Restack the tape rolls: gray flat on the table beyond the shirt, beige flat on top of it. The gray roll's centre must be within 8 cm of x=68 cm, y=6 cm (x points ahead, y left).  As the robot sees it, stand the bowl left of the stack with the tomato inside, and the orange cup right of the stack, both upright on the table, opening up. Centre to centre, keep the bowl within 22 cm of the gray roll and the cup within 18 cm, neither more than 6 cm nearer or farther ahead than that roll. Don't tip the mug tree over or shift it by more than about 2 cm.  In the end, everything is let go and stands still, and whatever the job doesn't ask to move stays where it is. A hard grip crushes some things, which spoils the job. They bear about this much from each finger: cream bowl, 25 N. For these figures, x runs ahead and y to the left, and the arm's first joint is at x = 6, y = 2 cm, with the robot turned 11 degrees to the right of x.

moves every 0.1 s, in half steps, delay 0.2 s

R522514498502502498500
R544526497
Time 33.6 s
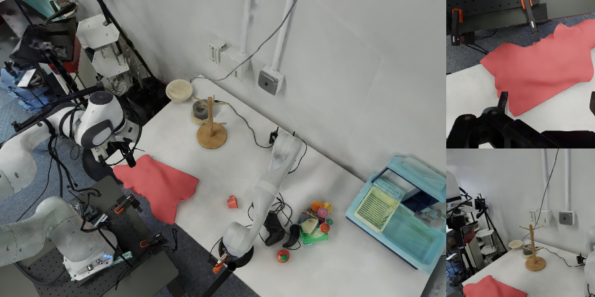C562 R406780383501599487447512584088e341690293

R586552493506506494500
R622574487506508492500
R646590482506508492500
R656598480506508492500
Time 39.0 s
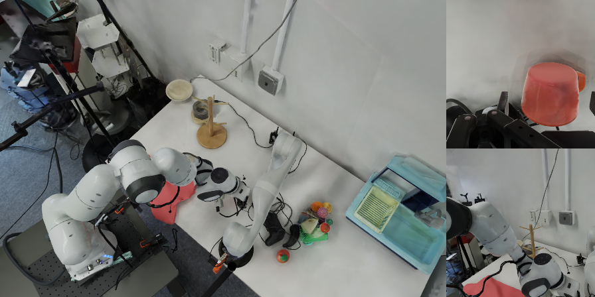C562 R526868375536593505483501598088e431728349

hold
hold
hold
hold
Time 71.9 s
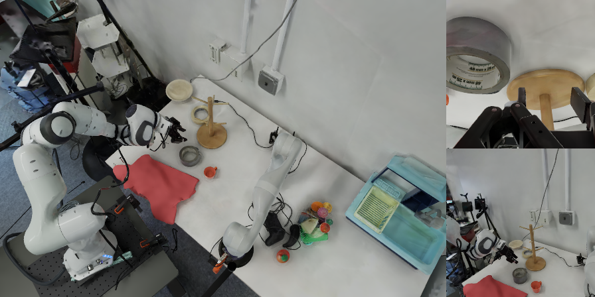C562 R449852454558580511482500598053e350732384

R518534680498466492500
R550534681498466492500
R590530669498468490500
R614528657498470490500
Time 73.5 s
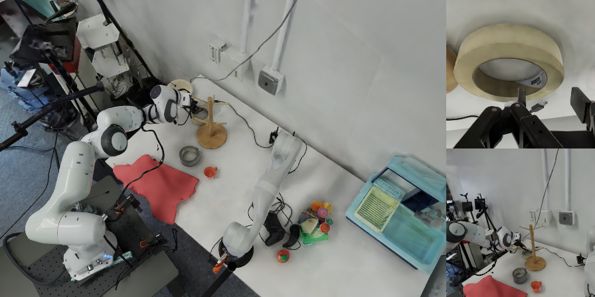C562 R466864505553578531449500586053e383766392

R486548496
R490540496
R494524498
R498506500
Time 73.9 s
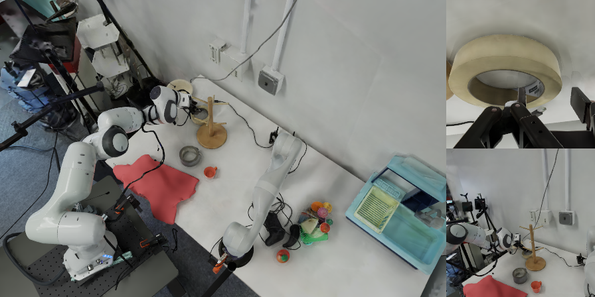C562 R464868505553579531450500586053e383769392

R500492502
R500488500
R500490498
R500496496
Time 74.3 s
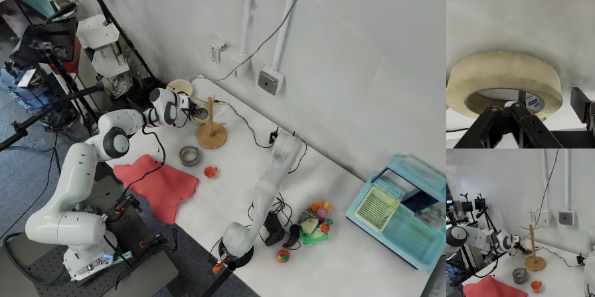C562 R464870505554578531449501586053e383772392

R498498494
R498498494
R498498494
R498498494
R498498494
R498500494
R496500496
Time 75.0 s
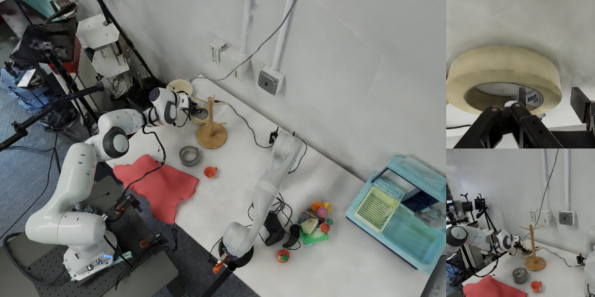C562 R464869506555578531449501586053e383771392

R496502498
R496502500
hold
hold
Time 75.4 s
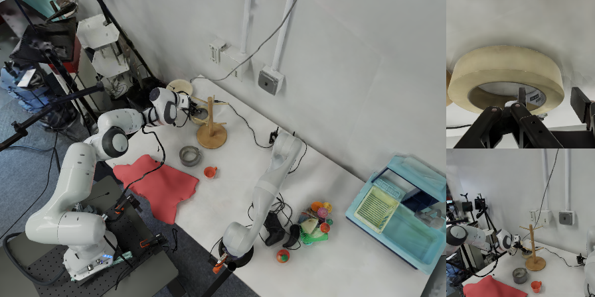C562 R464869505555578530450502586053e383770392

hold
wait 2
R502500502500498500460
R502500502500498500460
R502500502500498500460
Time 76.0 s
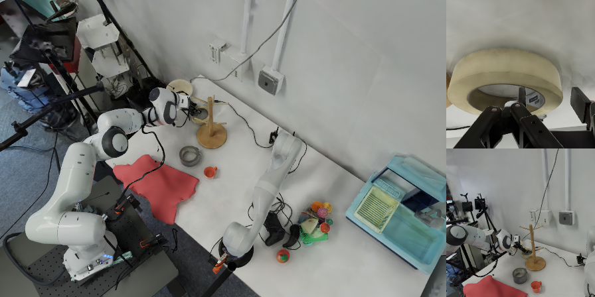C562 R464869505554578530450501586052e383770392

R502500500500498500460
R502500500500498500469
R502500500500500502478
R502500500500500500478
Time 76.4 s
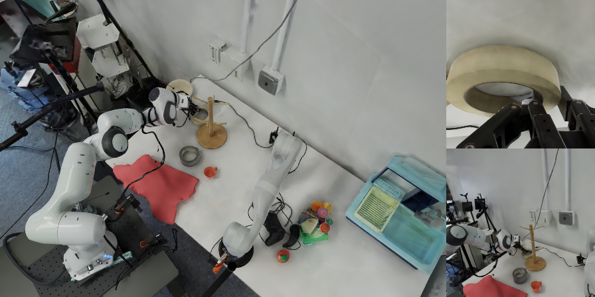C562 R463869505554578530449502586023e383770392

R502500500500500500478
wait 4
R500474500
R500450500
R494416492
R484390482500502502490
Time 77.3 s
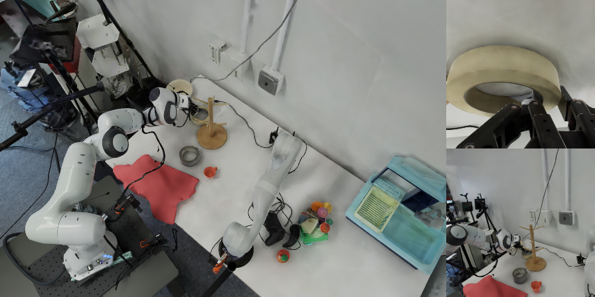C562 R464869505554578531449501586023e383769392

R453406439498512502490
R423432401498520504490
R410460357496528504490
R410474325498534502490
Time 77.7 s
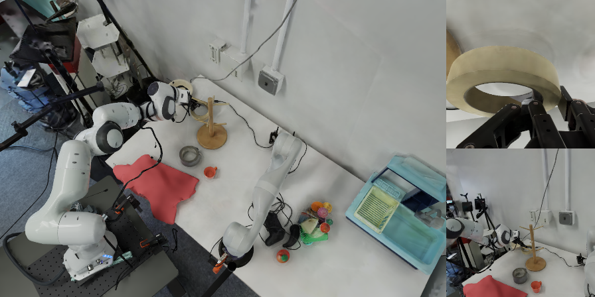C562 R463856504554578530450501587023e379758392

R434474303500540500490
R458468293502542500490
R490462292506542500490
R514456296508542500490
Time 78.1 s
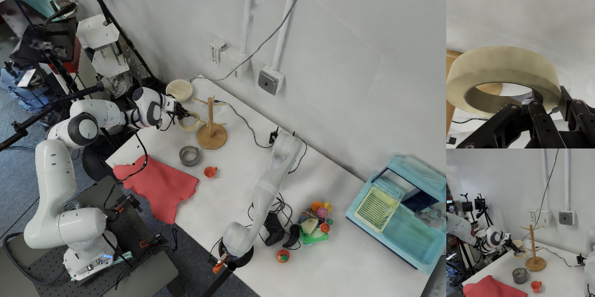C562 R450856483557580520461504592023e362743390

R538454310508540498490
R552452327510538496490
R549470375512530496490
R541488416512524496490
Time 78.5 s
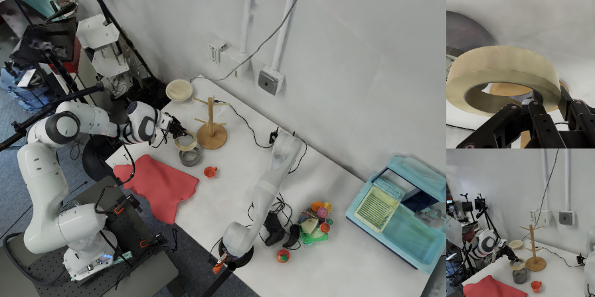C562 R451855454560580509478506597023e352734385

R526500462512518496490
R520504494512512496490
R518496514514508496490
R518494518512508496490
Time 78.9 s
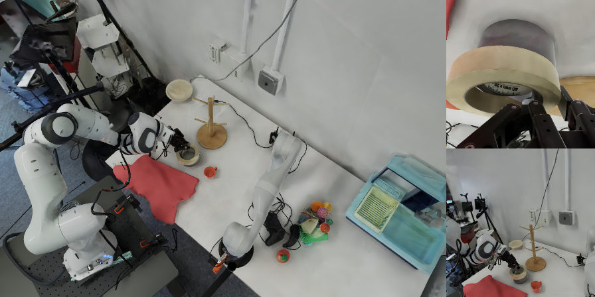C562 R455857438561580503487507599023e351731384

R518494518512508496490
R518494518512508496490
R518494518510508496490
R518494518510506496490
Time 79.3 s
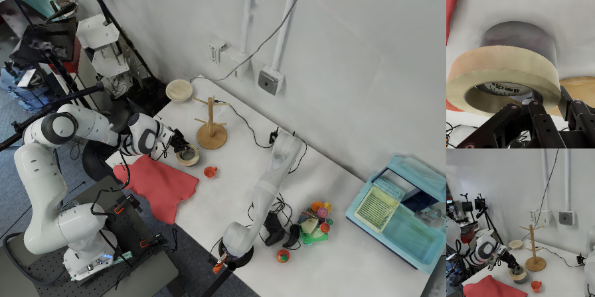C562 R455857438561579503487506599023e351732384

R518494518508506496490
R518494516506504496490
R514494514
R512494510
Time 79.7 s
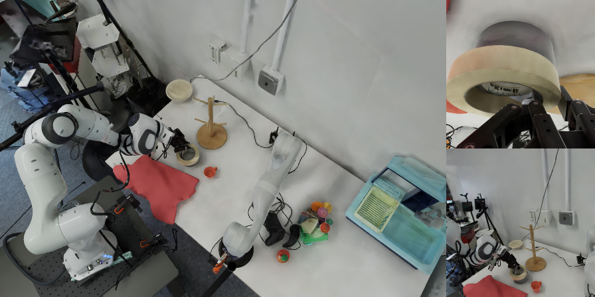C562 R455857438561579504490502599023e350732384

R508494506
R506494502
R504494500
R502494498
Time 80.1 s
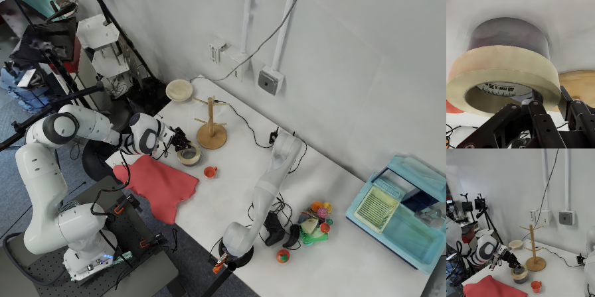C562 R456857440562578505491501600023e350734385

R500494496
R498494498
R498496498
R496496498
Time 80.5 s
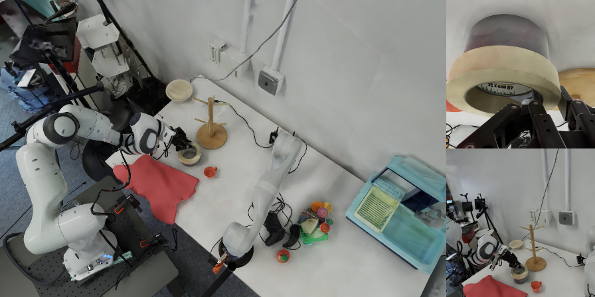C562 R457857440562578505491501600023e351734385

R496498498
R496498498
R496498498
R496498498
R496498498
R496498498
R496498498
R496498498500498502528
R496498496500500502528
R496498496500500502528
R498498496500500500520
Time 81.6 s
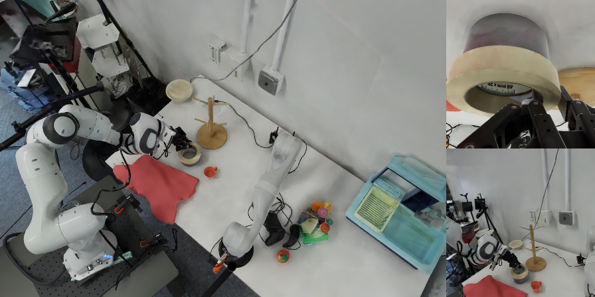C562 R457856440562578505491501600027e351734385

R498500494498498500511
R498502496
hold
hold
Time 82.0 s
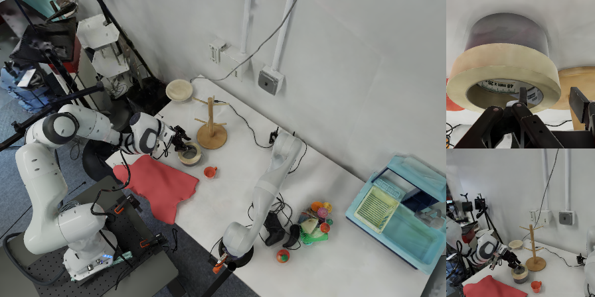C562 R457856440562578505491501600051e351733385

hold
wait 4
R502476500
R502452500
R496436514504502504500
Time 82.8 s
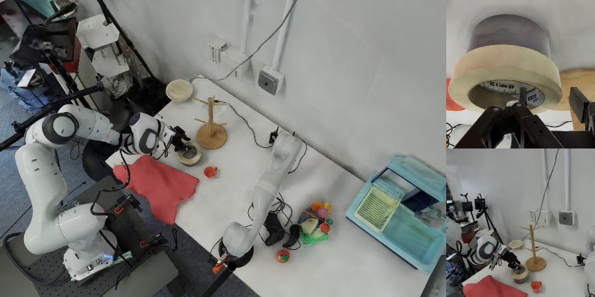C562 R457856440562578505490502599051e350733385

R486428524506502510500
R469462562516504526495
R457496593524504540495
R448524627531506552490
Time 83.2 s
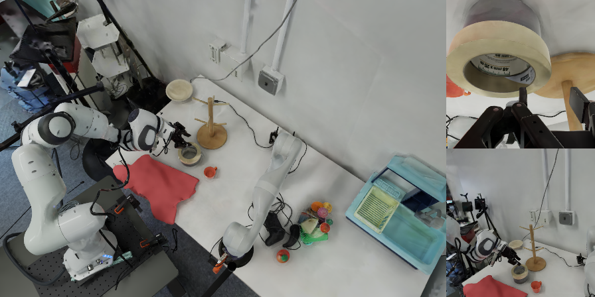C562 R457848443562578507490499599050e352729383

R452536653535508558494
R458530668537510560495
R460528674537510560500
R456526673531510552494
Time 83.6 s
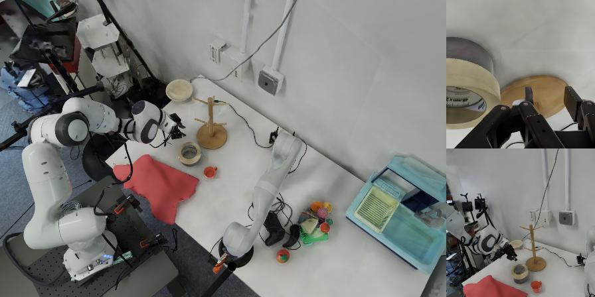C562 R448851459543588518493483598040e366722381

R452528671523510544494
R448532671520510538495
R444540675518510536500
R452554663514510534500
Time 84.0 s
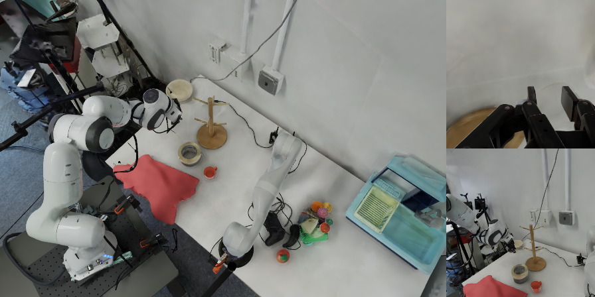C562 R441849483522592532500468595033e383724381

R466564650512512532500
R489588618508512524500
R501608594506512518500
R509614568504512514500
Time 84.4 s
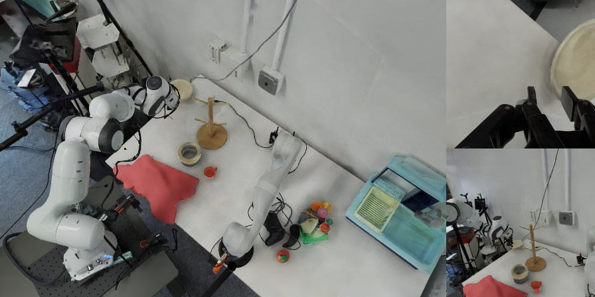C562 R432849505510592537504462592033e387736386

R509610552504510512500
R508598540502510510500
R506584532502510510500
R504566522502510510500
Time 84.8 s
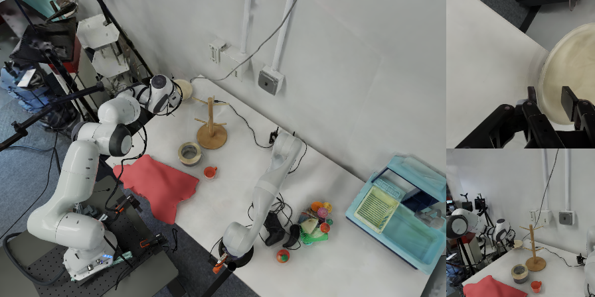C562 R433859514508592539506461592033e389752389

R504552514500510508500
R504544504500510508500
R502540500498508508500
R502540494498508508500
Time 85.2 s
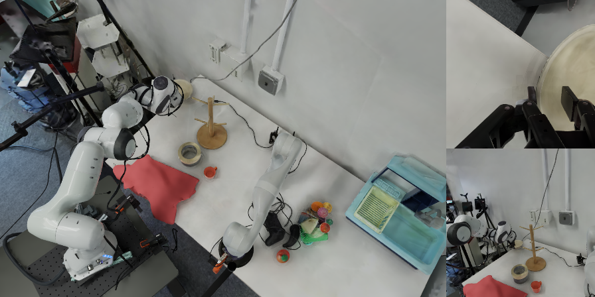C562 R433863518508591540506459591033e390760390

R502540492498508508500
R504538494498508508500
R500526498500506506500
R498512502
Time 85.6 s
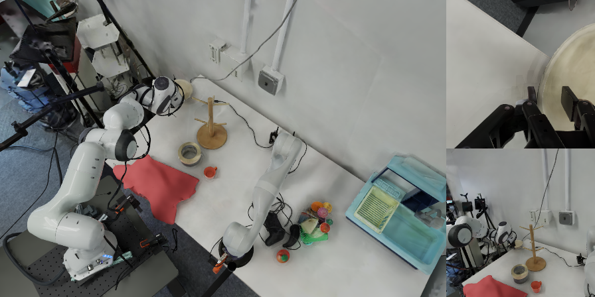C562 R434865517507592539509460591033e390763390

R494500504
R494494504
R496492502
R498494498
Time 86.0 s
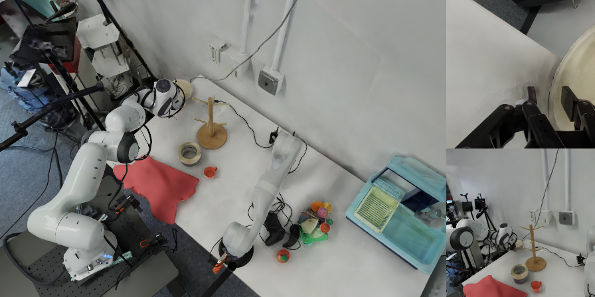C562 R434869517506592539511461591033e391767390

R500498496
R500500494
R500500494
R498500496
R498500496
R498500496
R498498496
R498498496
R498498496
R498498496
hold
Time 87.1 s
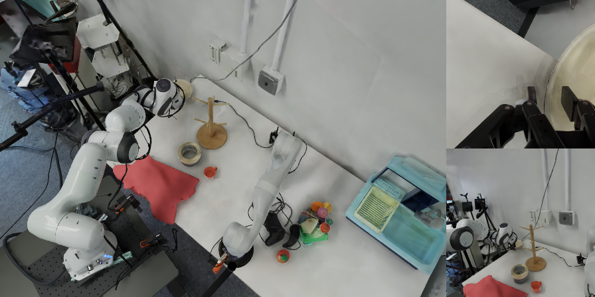C562 R434868518506592539512460591033e391766390

hold
hold
hold
hold
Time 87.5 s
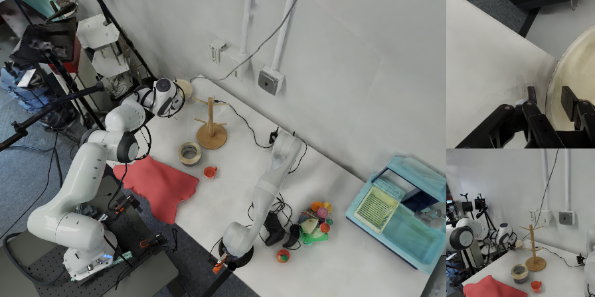C562 R433868517506592539511461591033e391766390

hold
hold
hold
R502500502500500500476
R502500502500500500476
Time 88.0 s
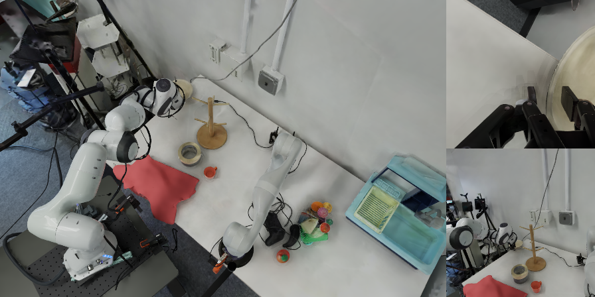C562 R433868517505592539511461591033e391765390

R500500502500500500478
R500500502500500500488
hold
hold
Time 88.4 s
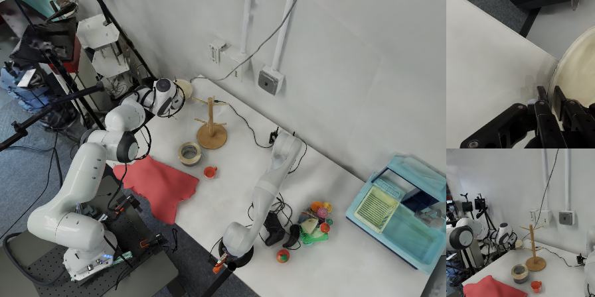C562 R433868517505592539511461591011e391765390

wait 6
R500502488
R498502474
R495502450
R491500430500498498500
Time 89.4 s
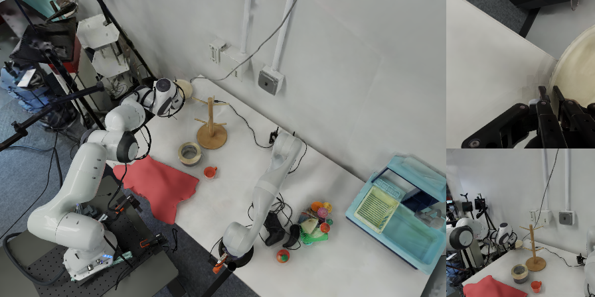C562 R433868517505592539511461591009e391764390

R487496408
R483496390
R479494376496496502500
R478494368496496502500
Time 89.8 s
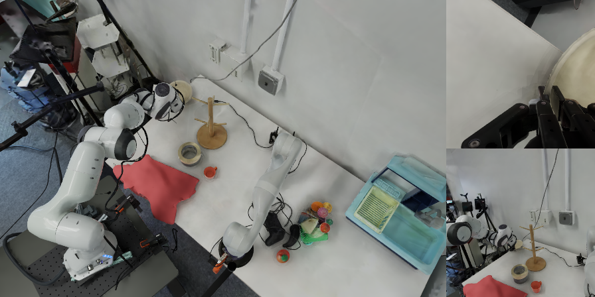C562 R433869511506591540511459591010e391757390

R478494364496496502500
R476494362
R476494364496496500500
R476494364496496500500
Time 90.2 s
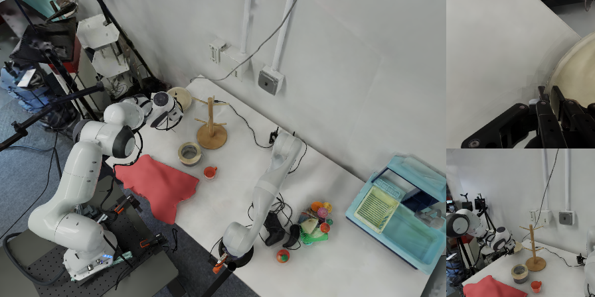C562 R432869498505591541510459591010e393745387

R476494366496496500500
R478492366
R480492368496496500500
R480492370
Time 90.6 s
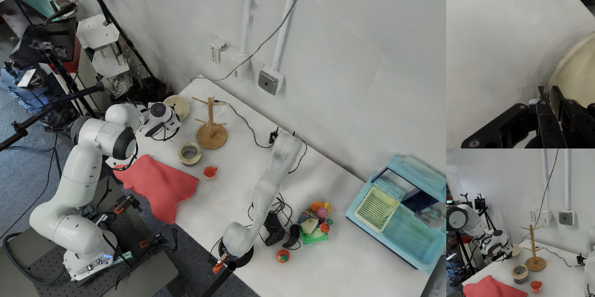C562 R430869483505591540509459591010e397735381

R482492372498496500500
R482492374
R483492378498496498500
R483492382
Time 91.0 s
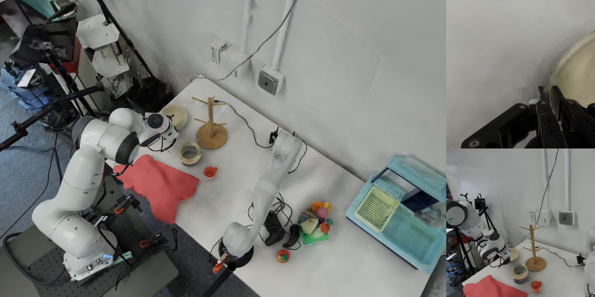C562 R427869468504592540508460591010e403728375

R485492394498496498500
R485492404
R487492424
R491492438500494498500
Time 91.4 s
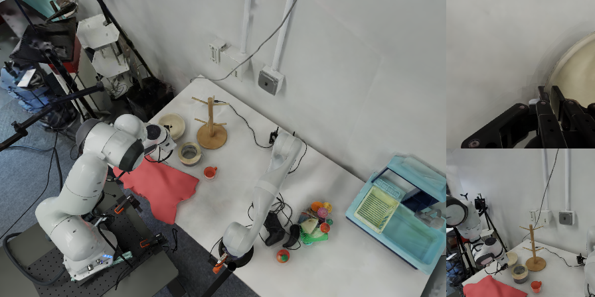C562 R426869453503592539507461592010e409723369

R493492458
R496492474
R498492484
R498492490
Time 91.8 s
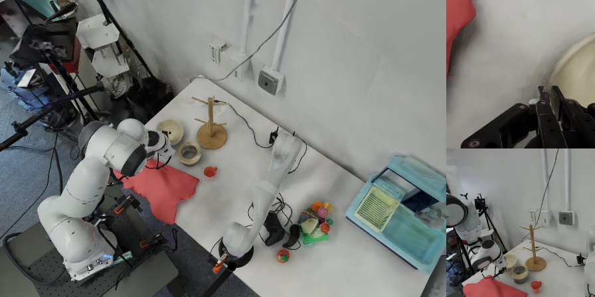C562 R425869446503592539506461592010e412721365

R498492492
R498492492
R500492492
R500492494
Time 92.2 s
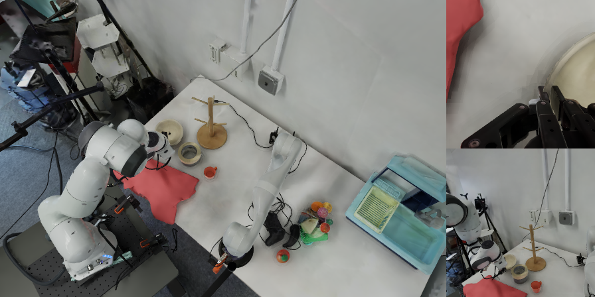C562 R424868445503592539505461592010e413721364

R502494498
R502494504
R502494506
R502494508
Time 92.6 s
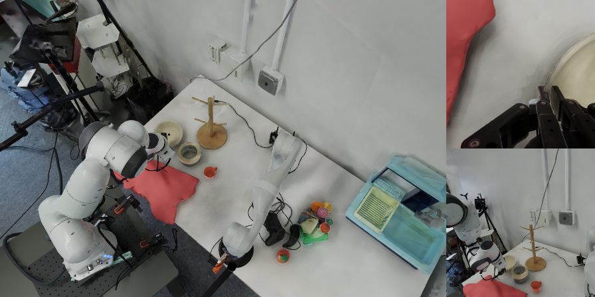C562 R424868443503592539504461592010e413720363

R502496506
R502500504
hold
hold
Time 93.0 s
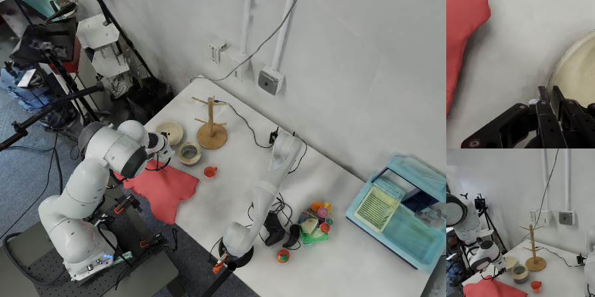C562 R424867444503592539505461592010e413720363

hold
hold
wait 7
R500502502500500500514
R500502502500500500514
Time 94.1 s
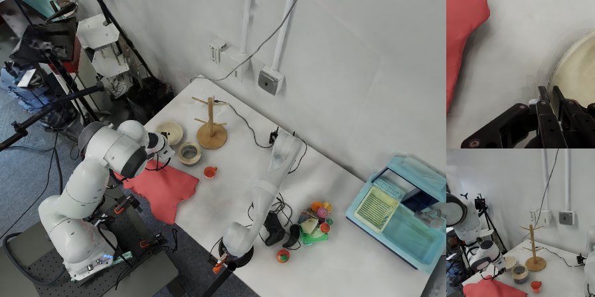C562 R424867444503592539505461592010e413720363

R500502502500500500512
hold
hold
hold
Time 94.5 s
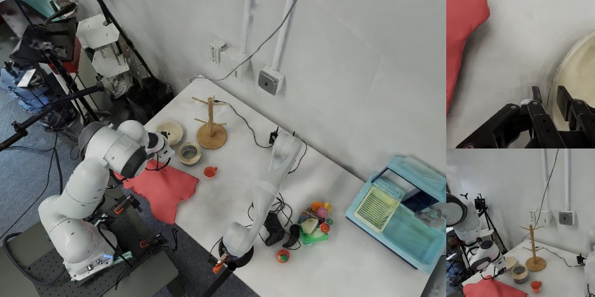C562 R424867444503592539505461592024e413720363

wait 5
R500478490
R500454478
R502428462500486496500
R505406446498474492500
R505410436494446486500
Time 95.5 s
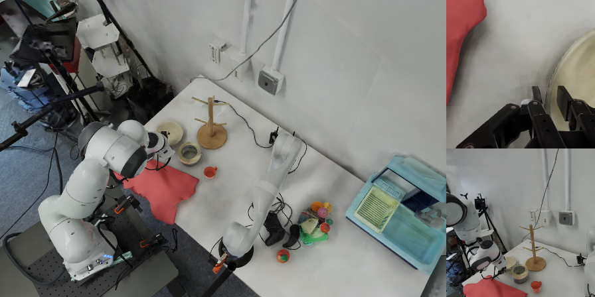C562 R425866444503592540504460592024e413719362

R507422430490426478500
R507438430490412474500
R505448434490406474500
R505456438492404474500
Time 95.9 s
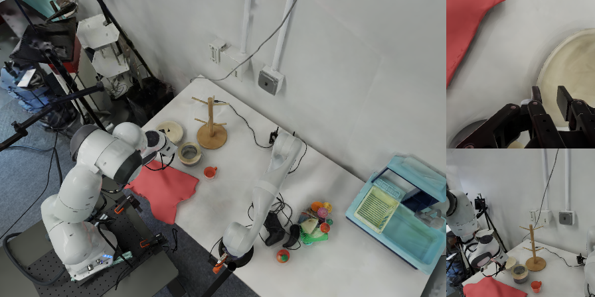C562 R426856440501592540479461590024e413711354

R507458440494402474500
R509460442496400474510
R509460442498400474510
R509460444500400474508
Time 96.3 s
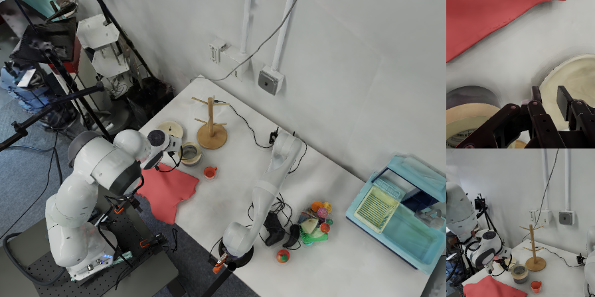C562 R428851434495593537436469570024e415706344

R511462444502400476500
R509464446504400476500
R511466448506400478500
R509468452508400480500
